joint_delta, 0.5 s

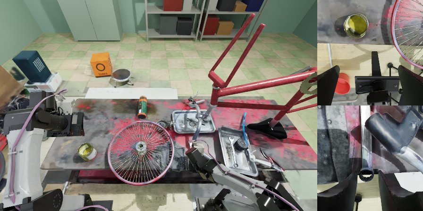R joints 36 70 25 -21 20 35, 200 -236 18, 52 -5 -85, -8 -100 2, 31. L joints 10 85 111 -89 5 9, 269 371 320, 46 0 -89, 0 -100 0, 87. Camera -51 -5 881, 65 -3 -76, -3 -100 1

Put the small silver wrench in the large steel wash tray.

R498500501500491499501
